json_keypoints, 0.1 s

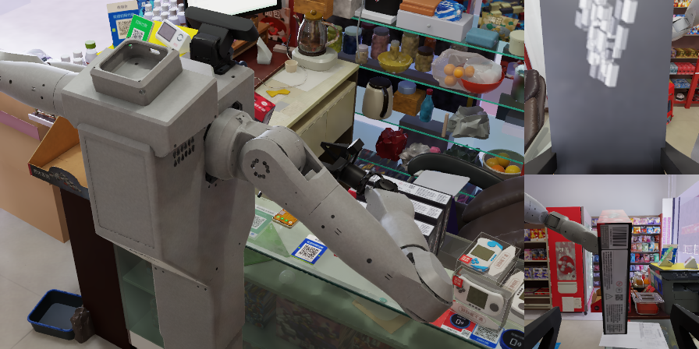R 376 -143 385, 2 95 31, 100 -1 -1, 86. L 384 211 400, -1 -100 -7, -100 1 0, 53. Base. Head 0 55. Camera -1110 -827 1466, 71 41 -58, 50 -87 0
{"right": {"points": [374.3, -257.6, 347.8, 323.3, -142.7, 385.1, 429.2, -144.1, 384.0]}, "left": {"points": [384.9, 330.3, 408.4, 347.2, 211.0, 399.4, 420.4, 210.3, 399.7]}, "base": [0.0, 0.0, 0.000], "head": [0.000, 0.958]}

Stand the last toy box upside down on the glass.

{"right": {"points": [374.2, -257.7, 348.0, 322.7, -142.6, 385.1, 429.8, -144.2, 384.0]}, "left": {"points": [385.2, 306.9, 400.7, 369.2, 186.8, 399.7, 401.6, 186.9, 400.1]}}
